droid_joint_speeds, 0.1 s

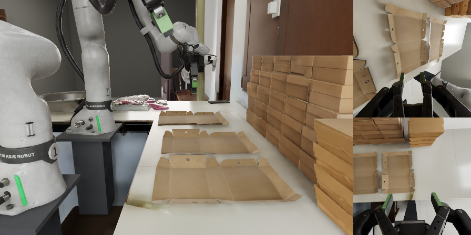R joints -4 -63 -8 -161 -3 126 -5, 344 -338 383, 46 0 -89, -1 -100 -1, 85. L joints 18 -5 -2 -142 -47 116 45, 436 246 203, 3 -66 -75, 0 -75 66, 36. Camera 357 -843 340, 0 97 -24, 100 0 0

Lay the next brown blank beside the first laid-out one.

[0.00, 0.00, 0.00, 0.00, 0.00, 0.00, 0.00, 0.01, -0.03, 0.00, 0.03, 0.01, 0.01, 0.00, -0.02, 0.58]
